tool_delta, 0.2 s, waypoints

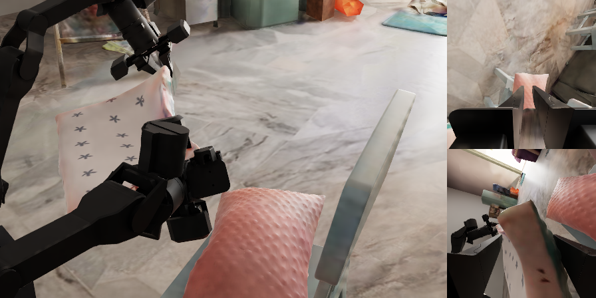R -55 523 908, 21 26 94, 24 92 -30, 66. L -117 537 1323, 53 85 0, 85 -53 3, 11. Camera 791, 0 47 88, 100 0 0

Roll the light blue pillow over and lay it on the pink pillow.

R499499500498497507493 L495499504502497499498
